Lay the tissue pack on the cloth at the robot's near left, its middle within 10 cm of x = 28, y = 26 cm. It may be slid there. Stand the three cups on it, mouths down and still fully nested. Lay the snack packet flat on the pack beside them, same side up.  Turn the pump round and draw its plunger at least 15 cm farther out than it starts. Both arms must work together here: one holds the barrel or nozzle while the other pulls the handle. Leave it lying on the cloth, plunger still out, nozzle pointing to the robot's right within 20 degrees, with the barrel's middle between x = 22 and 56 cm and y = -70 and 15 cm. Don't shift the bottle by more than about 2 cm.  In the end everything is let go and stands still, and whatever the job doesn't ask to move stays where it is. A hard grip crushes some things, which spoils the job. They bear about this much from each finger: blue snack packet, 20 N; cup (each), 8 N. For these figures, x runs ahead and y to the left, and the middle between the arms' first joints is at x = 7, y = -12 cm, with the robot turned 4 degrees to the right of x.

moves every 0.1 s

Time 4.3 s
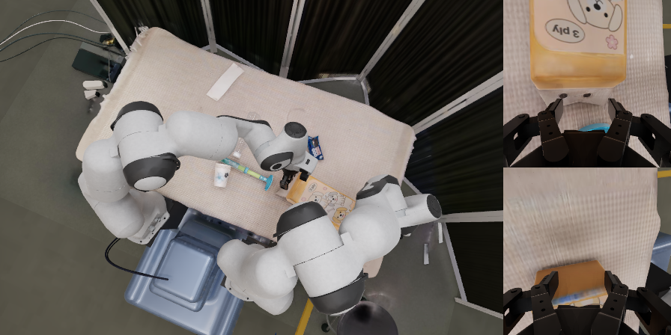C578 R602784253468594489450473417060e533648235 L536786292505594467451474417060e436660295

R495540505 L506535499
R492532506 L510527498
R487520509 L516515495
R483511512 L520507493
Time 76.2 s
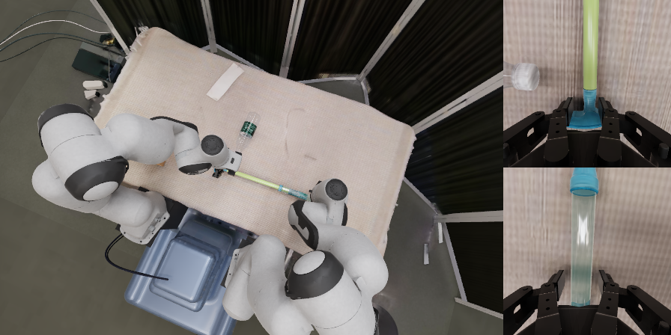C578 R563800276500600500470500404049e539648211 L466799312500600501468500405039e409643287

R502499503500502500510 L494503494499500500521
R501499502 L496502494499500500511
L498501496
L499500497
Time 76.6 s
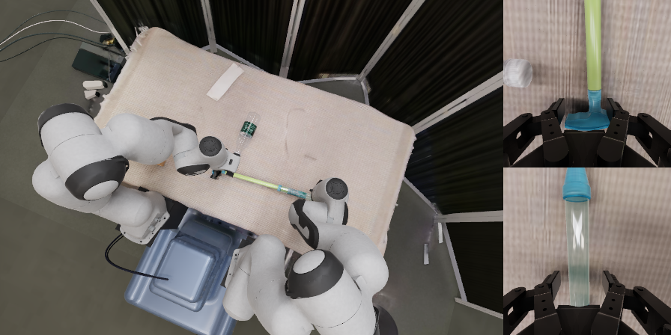C578 R564800276500600500470500405055e539648211 L465800310499600500468500405055e409643287

hold
hold
hold
hold
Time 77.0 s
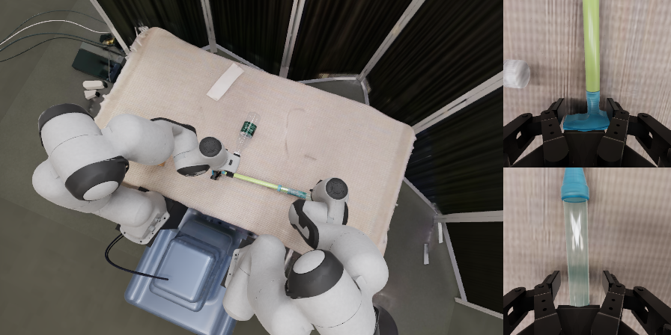C578 R564800276500600500469500405055e539648211 L465800310500600500468499405055e409643287

hold
L500499502
L499499503
L499499503
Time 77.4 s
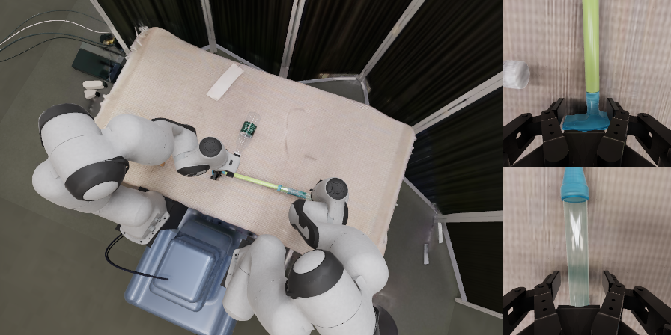C578 R564800276500600500469500405055e539648211 L465800310500600499468499405055e409643287

L500499502
hold
hold
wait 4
R500496499499500500500 L500493501
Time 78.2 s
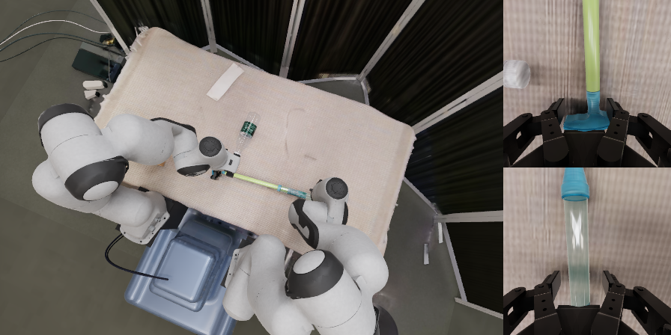C578 R564799277500600500468500405055e538648211 L465800310500600499468499405055e409643286

R500492499498500501500 L500487501
R500480499497499503500 L499470501
R501470498495498504500 L495455501
R503459496493498505500 L493440501503502502500e466490399
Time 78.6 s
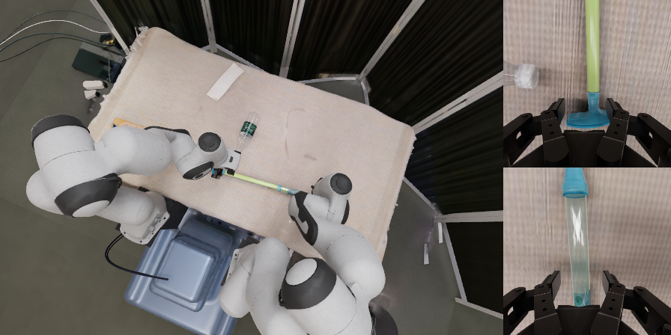C578 R562793277495600496467495406055e535646207 L466793310501600496469497405055e406641276

R504452495492498506500 L493429501504502502500
R505452497495498505500 L496433499504502502500
R504454500498498504500 L497441498503501501500
R502469501501499503500 L497462498
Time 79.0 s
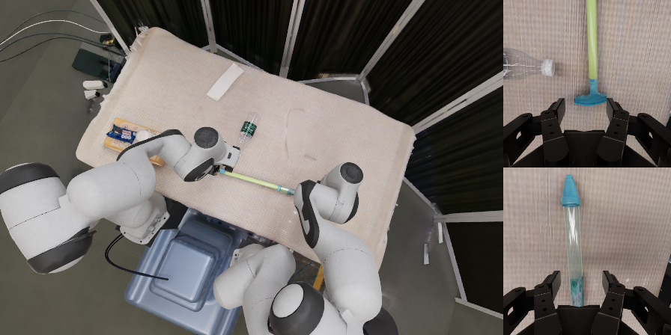C578 R563780276492599489468487406055e531645198 L466776311500600501468501405055e396640252

R500483500 L497479497
R499494499 L497492495
L497498494
R500501498 L498500494497501501500
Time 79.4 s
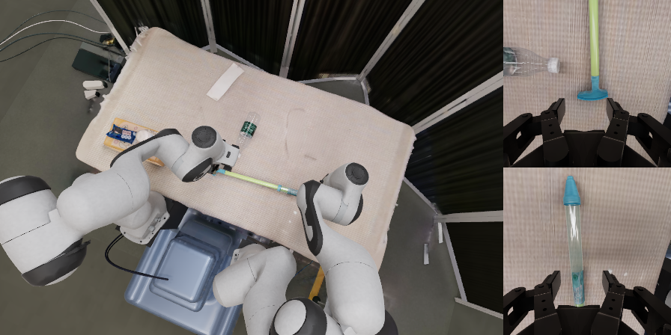C578 R563777277490599491468488406055e531647192 L465772311500600502468502405055e393641247

R501502498 L498500494
R501502498 L499500495
R501502499 L500500496
R501502499 L500500498
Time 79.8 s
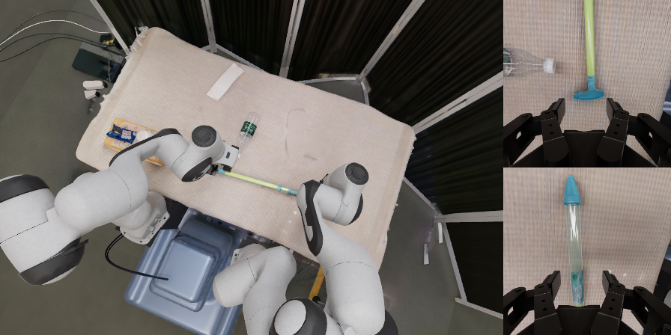C578 R563777276490599491469488406055e531647192 L465772310500600500467500406055e393641247

R501502499
R501502499
R501502499
hold
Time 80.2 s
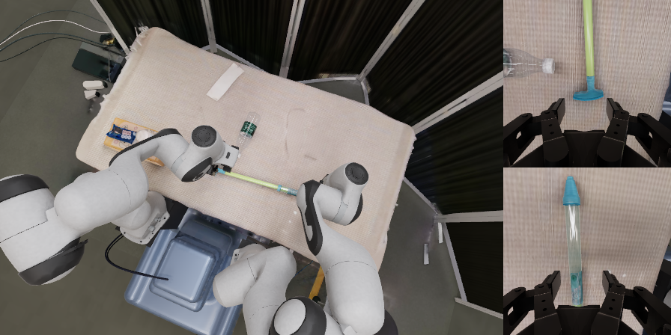C578 R563777276490599490469488406055e531647192 L465772310500600500467500406055e392641247

hold
hold
hold
hold
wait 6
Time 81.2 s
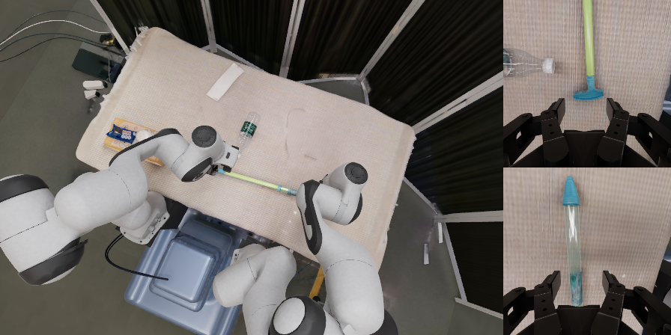C578 R563777276490599490469487406055e531647193 L465772310499600500467500406055e392641247

hold
hold
hold
hold
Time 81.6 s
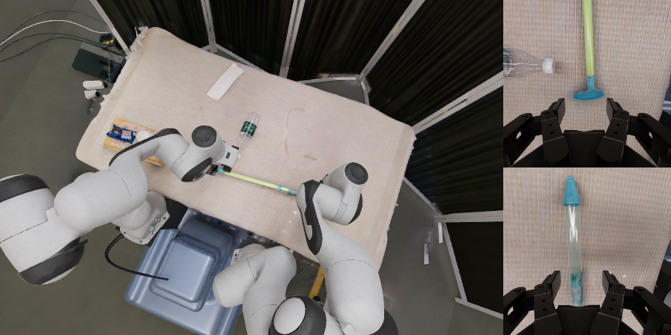C578 R563777276490599490469488406055e531647193 L465772310499600500467500406055e392641247

done
